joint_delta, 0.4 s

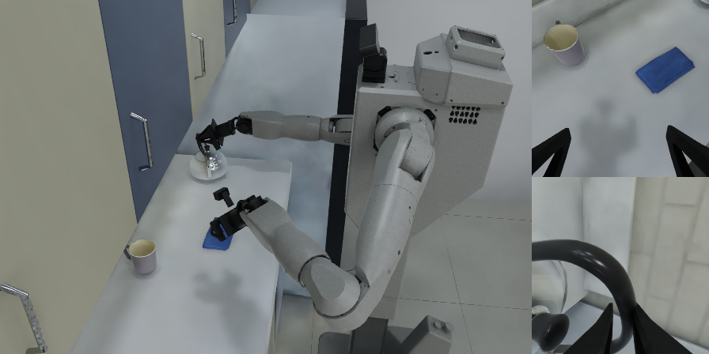R joints -17 -37 9 73 56 11 20, 762 -465 181, 91 11 -39, 38 10 92, 17. L joints 34 67 -57 -125 78 37 -23, 508 158 248, 57 -41 -71, -58 -81 0, 88. Torso joints -85. Base. Camera 164 1419 1325, 14 -81 -56, -99 -16 0

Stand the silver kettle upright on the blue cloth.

R497497495506499497492483 L500500500500500500500502 B500500500
